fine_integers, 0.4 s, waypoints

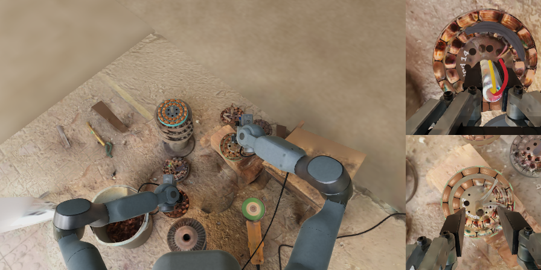R 674 -186 242, 40 6 -91, -1 -100 -6, 37. L 447 121 86, 20 0 -98, 0 -100 0, 13. Camera 38 -19 1558, 45 -1 -89, -4 -100 -1
67424,-18648,24177,-30150,286,-6333,3686,44705,12065,8632,31240,-53,3206,1295

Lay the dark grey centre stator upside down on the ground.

67422,-18627,24180,-30136,302,-6351,3576,44766,12175,8695,31282,-44,3229,4042
